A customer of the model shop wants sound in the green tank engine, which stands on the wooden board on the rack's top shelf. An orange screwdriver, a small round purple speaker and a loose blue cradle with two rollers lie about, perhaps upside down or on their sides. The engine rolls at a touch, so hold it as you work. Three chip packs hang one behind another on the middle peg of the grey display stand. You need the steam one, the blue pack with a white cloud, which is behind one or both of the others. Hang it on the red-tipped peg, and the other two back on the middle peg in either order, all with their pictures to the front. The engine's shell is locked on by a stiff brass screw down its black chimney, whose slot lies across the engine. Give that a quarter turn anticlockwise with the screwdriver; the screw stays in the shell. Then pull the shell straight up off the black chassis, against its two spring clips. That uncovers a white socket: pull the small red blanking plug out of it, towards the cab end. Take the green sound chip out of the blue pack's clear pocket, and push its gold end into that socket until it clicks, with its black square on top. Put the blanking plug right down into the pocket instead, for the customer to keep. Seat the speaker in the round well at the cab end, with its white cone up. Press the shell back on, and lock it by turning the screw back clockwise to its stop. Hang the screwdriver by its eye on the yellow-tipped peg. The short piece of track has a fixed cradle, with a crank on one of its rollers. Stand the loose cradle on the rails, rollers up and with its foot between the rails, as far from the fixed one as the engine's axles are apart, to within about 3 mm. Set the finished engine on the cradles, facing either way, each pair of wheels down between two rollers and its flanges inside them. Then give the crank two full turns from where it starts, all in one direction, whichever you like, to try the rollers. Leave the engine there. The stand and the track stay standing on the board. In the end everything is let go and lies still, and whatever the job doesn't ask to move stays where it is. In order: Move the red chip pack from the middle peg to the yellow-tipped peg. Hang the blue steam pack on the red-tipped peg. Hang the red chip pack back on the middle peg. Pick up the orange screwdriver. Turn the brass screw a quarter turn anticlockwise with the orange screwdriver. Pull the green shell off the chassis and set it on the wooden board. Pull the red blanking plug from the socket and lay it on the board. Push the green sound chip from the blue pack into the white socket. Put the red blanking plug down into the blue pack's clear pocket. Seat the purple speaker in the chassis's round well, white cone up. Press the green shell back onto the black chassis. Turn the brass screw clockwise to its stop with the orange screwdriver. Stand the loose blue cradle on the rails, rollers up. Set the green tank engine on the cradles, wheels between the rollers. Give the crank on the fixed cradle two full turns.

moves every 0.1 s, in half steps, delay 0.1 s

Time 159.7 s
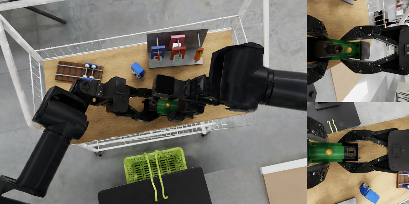C576 R514718301464593503509500600044e606631277 L509723302586550494493500400048e426675226

hold
R498502500498500500517
R498502500498500500517
R500500500500500500515
R500500498500500500508
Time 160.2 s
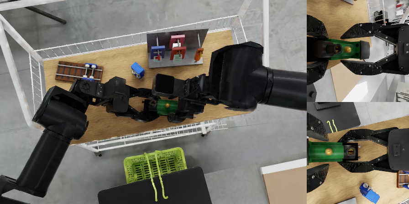C576 R513719302464593503509500600055e606631277 L509723302586550494493500400048e426675226

hold
hold
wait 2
R500474498
R500448500
R503424516506490496500
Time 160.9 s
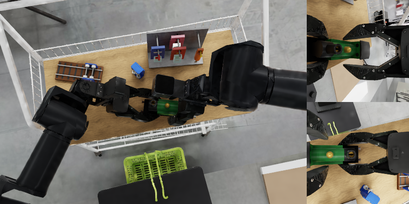C576 R514716300464593501509502600060e606630277 L509723302586550494493500400048e426675226

R509418521511482493500
R510432525515474491500
R514454525515468489500
R516468523513466487495
R518472523513468487495
